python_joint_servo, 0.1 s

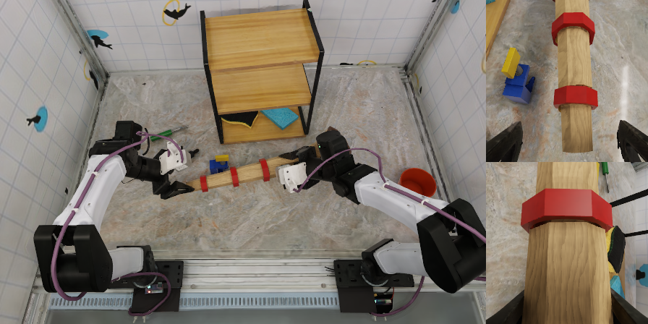R joints 29 73 34 0 -24 -78, 274 -80 124, 43 68 -59, 69 17 71, 54. L joints -1 72 51 -59 46 73, 223 183 159, 13 -72 -68, -98 -21 3, 72. Camera -179 5 951, 49 3 -87, 0 -100 -4
right.servo_j([0.505, 1.278, 0.591, 0.000, -0.416, -1.364])
right.gripper.move(0.054)
left.servo_j([-0.017, 1.253, 0.896, -1.025, 0.798, 1.271])
left.gripper.move(0.072)

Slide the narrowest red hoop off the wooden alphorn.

right.gripper.move(0.041)
left.servo_j([-0.124, 1.224, 0.778, -0.776, 0.757, 1.085])
left.gripper.move(0.073)
